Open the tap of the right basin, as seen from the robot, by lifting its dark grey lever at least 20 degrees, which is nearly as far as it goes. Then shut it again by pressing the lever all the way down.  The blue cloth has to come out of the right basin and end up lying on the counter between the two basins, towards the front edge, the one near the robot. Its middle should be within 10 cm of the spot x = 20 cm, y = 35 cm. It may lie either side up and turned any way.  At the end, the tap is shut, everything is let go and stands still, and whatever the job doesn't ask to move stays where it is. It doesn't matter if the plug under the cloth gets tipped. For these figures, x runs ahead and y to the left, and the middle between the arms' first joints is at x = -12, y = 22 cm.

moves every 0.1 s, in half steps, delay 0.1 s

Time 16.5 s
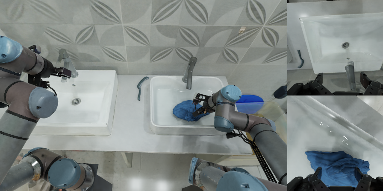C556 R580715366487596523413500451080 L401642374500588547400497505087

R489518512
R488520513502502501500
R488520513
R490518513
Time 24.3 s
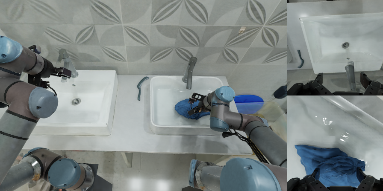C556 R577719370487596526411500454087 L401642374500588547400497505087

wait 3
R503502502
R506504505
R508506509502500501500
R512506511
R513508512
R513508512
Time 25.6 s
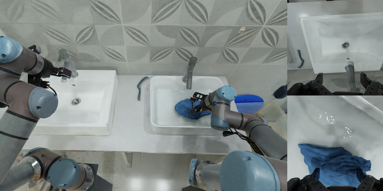C556 R579720373486595527411500454087 L401642374500588547400497505087

R510514513502500501500
R509514512
R507516510
R504518508502500501500
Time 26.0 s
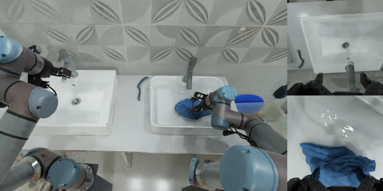C556 R580721374486595528411501454087 L401642374500588547400497505087

R502520507
R500520507
R498522506500500503500
R498522506
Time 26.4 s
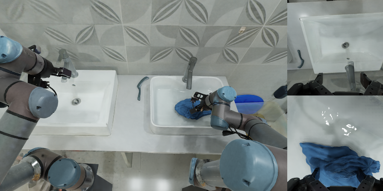C556 R581723376486595529411501454087 L401642374500588547400497505087

R496522505
R498522503
R498520503
R498518503
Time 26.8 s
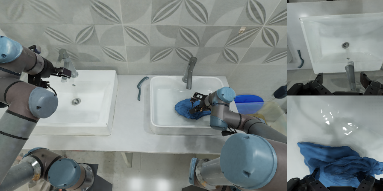C556 R580726376485595529411500454087 L401642374500588547400497505087

R498514503
R497512500
R497512500
R498512499
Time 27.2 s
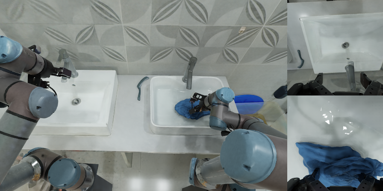C556 R580727377485595529411500454087 L401642374500588547400497505087

R498512499
R498512499
R498512499
R500512497
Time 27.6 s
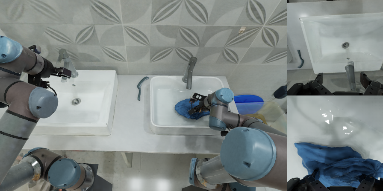C556 R580728377485595529411500454087 L401642374500588547400497505087

R500512497
R500512497
R500510497
R500510497
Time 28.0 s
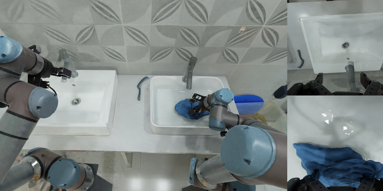C556 R580729377485595529411500454087 L401642374500588547400497505087

R500510497
R500512497
R500512497
R500512497
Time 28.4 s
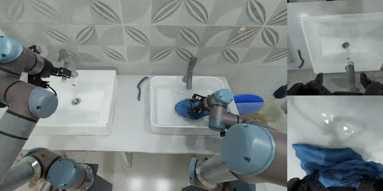C556 R580730377485595529411500454087 L401642374500588547400497505087

R500512497
R500512497
R500512497
R500500500
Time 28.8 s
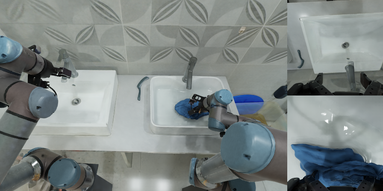C556 R580731377485594529411500454088 L401642374500588547400497505087

R500500500500500500500
R500498500
R501496498
R500494497
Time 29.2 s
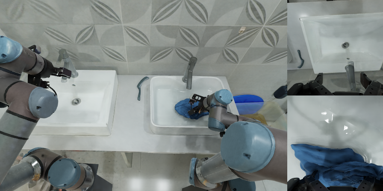C556 R580731378485594529411500454088 L401642374500588547400497505087

R500496497
R500496497500500500460
R500498500500500500460
R500500500500500500460
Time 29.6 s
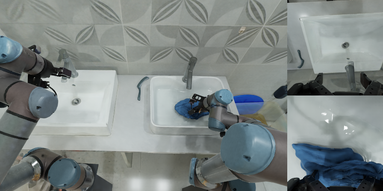C556 R580730377485594530411500454088 L401642374500588547400497505087

hold
R500502497500500500460
R500502493497500500460
R500506490496500502460
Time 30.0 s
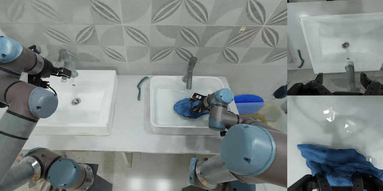C556 R580728379486594531411502454054 L401642374500588547400497505087

R500506490496500502460
R500502490494500501460
R502502487494500501460
R503504490494500501460
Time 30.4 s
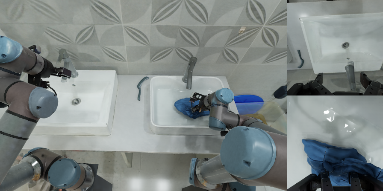C556 R580727379485594531411502454041 L401642374500588547400497505087

R503504490497500500460
R502504494497500500460
R502504494
R501504496
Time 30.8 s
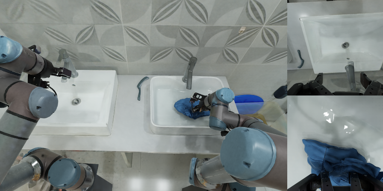C556 R581727378485594530411501454041 L401642374500588547400497505087

R501504496
R501504496
R501504496
R501502496
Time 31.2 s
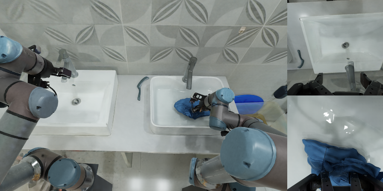C556 R581727378485594530411501454041 L401642374500588547400497505087

R501502496
R501502496
R500504497
R500504497
R500504497
R500504497
R500502497500500500531
R500502497500500500531
R501500496500500500531
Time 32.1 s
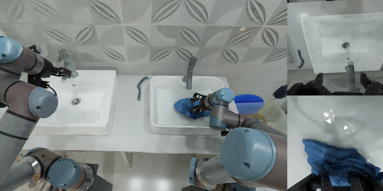C556 R581727378485594530411501454041 L401642374500588547400497505087

R501500496499500502531
R502494494499500502530
R502488494499500502515
R504476491
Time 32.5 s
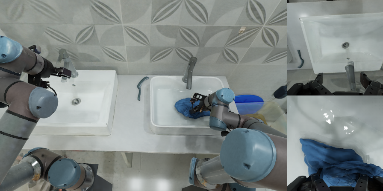C556 R581727377485594530411500454072 L401642374500588547400497505087

R506464489
R508456486
R509452484
R507462488
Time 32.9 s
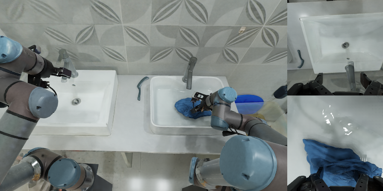C556 R581723376485594529411500454072 L401642374500588547400497505087

R504474491
R502486494
R501494498
hold
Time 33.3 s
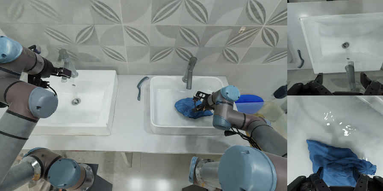C556 R582720375485594529411500454072 L401642374500588547400497505087

hold
hold
hold
R496506499500504500500
R492508497501508498500
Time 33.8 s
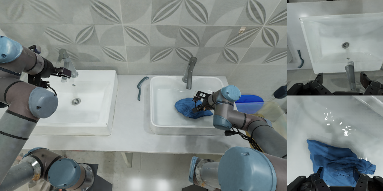C556 R582719375485594530411500454072 L401642374500588547400497505087

R491512496503512500500
R488514493503514500500
R488516493502516501500
R489516494502516501500
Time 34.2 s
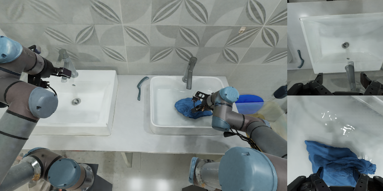C556 R581720375486594531409501458072 L401642374500588547400497505087

R490518497502516501500
R491518498502516501500
R493520500502516501500
R494520501502516501500
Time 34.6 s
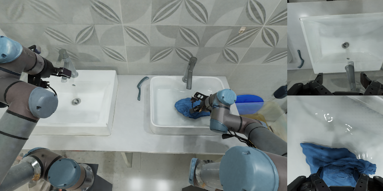C556 R580722374488594533407500464072 L401642374500588547400497505087

R496520502502516501500
R496520505503516500500
R496520505503516500500
R498520506503516500500
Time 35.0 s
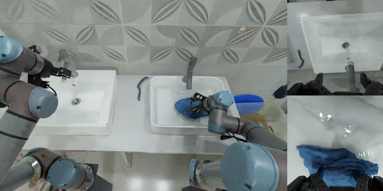C556 R580724375490593535405500470072 L401642374500588547400497505087

R498520506502512501500
R498520506502508501500
R496518505
R496516505
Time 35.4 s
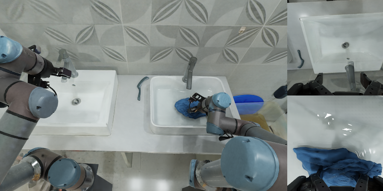C556 R579726376491593536403500475072 L401642374500588547400497505087

R498514503
R499512502
R498512499
R500510497
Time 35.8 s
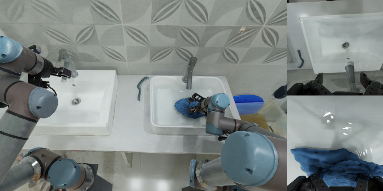C556 R579728377491593537403500476072 L401642374500588547400497505087

R500510497
R500510497
R500510497
R500510497
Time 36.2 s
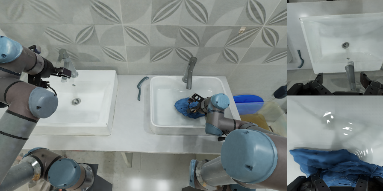C556 R579729377491593537403500476072 L401642374500588547400497505087

R500512497
R500512497
R498512496
R500500500
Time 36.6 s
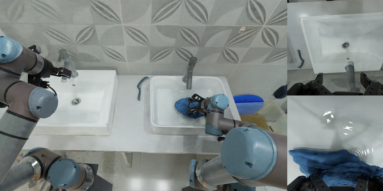C556 R579729377491592537403500476073 L401642374500588547400497505087

R500500500500500500500
R500498500
R500496497
R500494497
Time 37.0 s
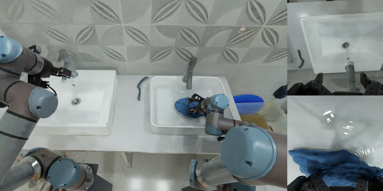C556 R579729377491592537403500476073 L401642374500588547400497505087

R500494497
R500494497
R498496499500500500460
R498498499500500500460
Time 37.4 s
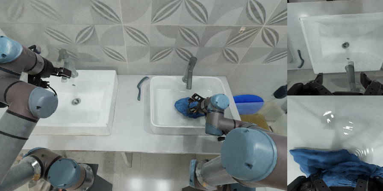C556 R579729377491592537403500476073 L401642374500588547400497505087

R500498500500500500460
hold
R498500499500500500460
R500502497498500499460
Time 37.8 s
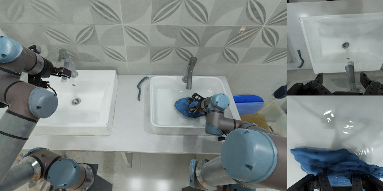C556 R579728378491592538403501476041 L401642374500588547400497505087

R499504494497500500466
R499504494497500500467
R499506494497500500473
R499506494497500500485
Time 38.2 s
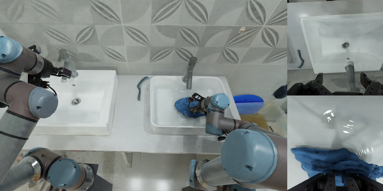C556 R579728378491592538403501476010 L401642374500588547400497505087

R499506494
R499506494
R501504496
R501504496
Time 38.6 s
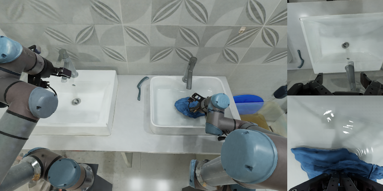C556 R579728378491592538403501476000 L401642374500588547400497505087

R501504496
R501504496
R499504494
R499504494
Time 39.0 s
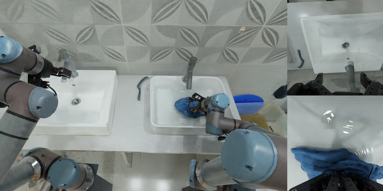C556 R579728378491592538403501476000 L401642374500588547400497505087

R499506494
R501506496
R501506496
R501506496
R501504496
R499504494
R499504494
R499504494
R499504494
R499506494
R500506497
R500506497
R500506497
R501504496
R499504494
R499504494
R499504494
R499504494
R499506494
R501506496
R501506496
R500500493
R500496493
R504492491500500500540
R507488490500500500540
R508488493500500500540
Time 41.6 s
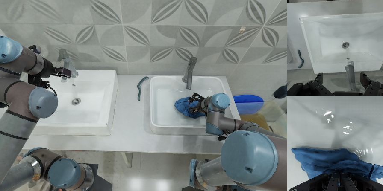C556 R579727377491592537403500476000 L401642374500588547400497505087

R509490494500500500540
R508494496500500500540
R507496498500500500540
R507496498500500500540
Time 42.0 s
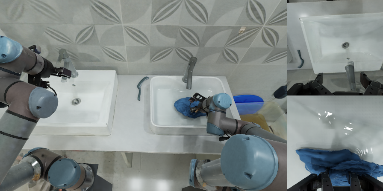C556 R580726376491592537403501476040 L401642374500588547400497505087

R507498498500500500540
R507500498500500500538
R507500500500500500526
R506500499500500500511
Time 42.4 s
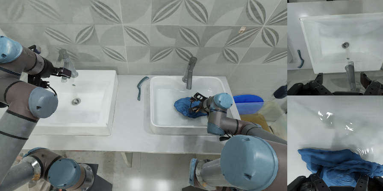C556 R581726376491592538403501476076 L401642374500588547400497505087

R503500500500500500505
hold
hold
hold
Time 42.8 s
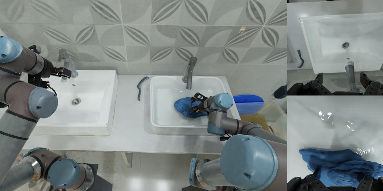C556 R582726377491592538403501476084 L401642374500588547400497505087

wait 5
R500502500
R500504500
R500506503
R500508503
R500508503
R499508504
R499508504
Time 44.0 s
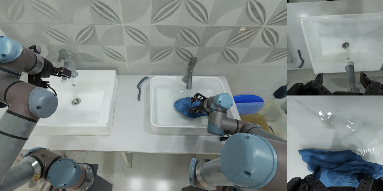C556 R582726377491592538403501476084 L401642374500588547400497505087

R499508504
R499508504
R499508504
R499508504
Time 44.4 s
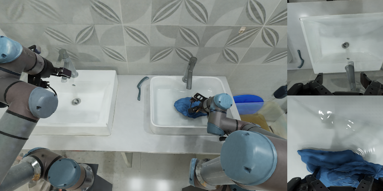C556 R582727377491592538403501476084 L401642374500588547400497505087

R499506502
R499506502
R499508502
R499508502
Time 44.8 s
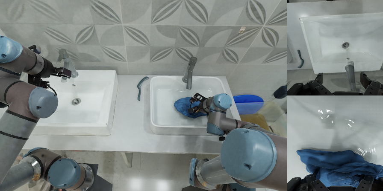C556 R582728377491592538403501476084 L401642374500588547400497505087

R500506503
R500506503
R500506503
R499508504
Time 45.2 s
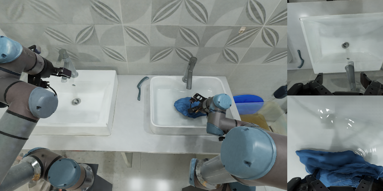C556 R582729378491592538403501476084 L401642374500588547400497505087

R499508504
R498508503
R499508504
R499508504
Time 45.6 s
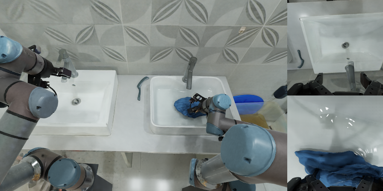C556 R581730378491592538403501476084 L401642374500588547400497505087

R499508504
R499508504
R499508502
R500500500
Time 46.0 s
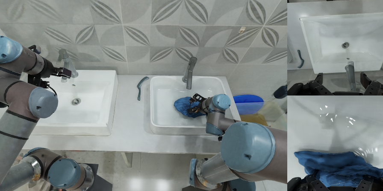C556 R581730378491592538403501476085 L401642374500588547400497505087

R500500500
R500498500
hold
hold
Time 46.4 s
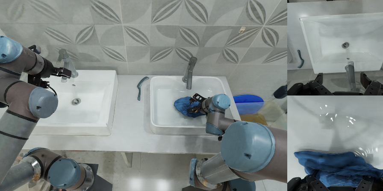C556 R581730379491592538403501476085 L401642374500588547400497505087

hold
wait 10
R499504502
R499506502
R500506503500500500485
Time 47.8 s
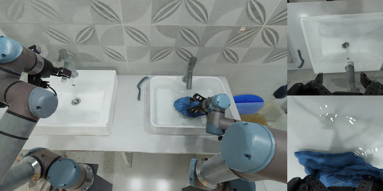C556 R581730379491592538403501476085 L401642374500588547400497505087

R500506503500500500485
R500506500500500500485
R500504500
R499500494497500500490
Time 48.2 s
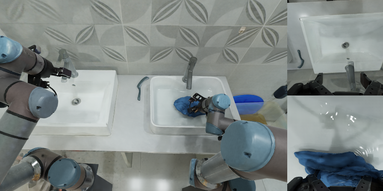C556 R581730380491592539403501476077 L401642374500588547400497505087

R499504492
R497506490
R500500493
R501502496
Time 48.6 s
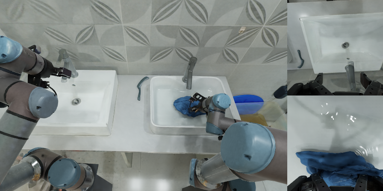C556 R582729379491592539403501476070 L401642374500588547400497505087

R501502496
hold
hold
hold
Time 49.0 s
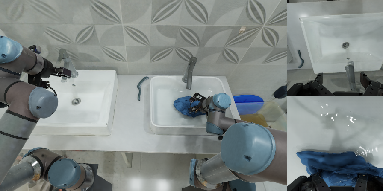C556 R582729379491592538403501476070 L401642374500588547400497505087

R500504500500500500460
R500506500500500500460
R500506500500500500460
R500506500
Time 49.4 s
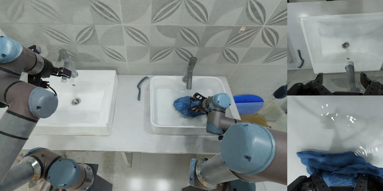C556 R582729379491592538403501476067 L401642374500588547400497505087

R500504497497500500460
R500500493497500500460
R502502494497500500460
R502502494497500500460
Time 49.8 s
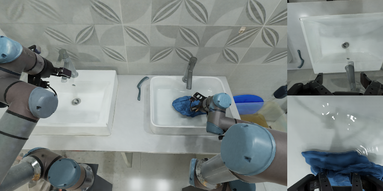C556 R582728380491592539403501476048 L401642374500588547400497505087

R502502497499500502460
hold
hold
hold
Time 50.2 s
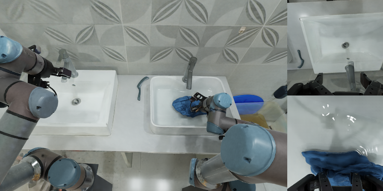C556 R582728379491592538403500476048 L401642374500588547400497505087

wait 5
R500500500
hold
R500498500
R500496500
R500494500
R500494500
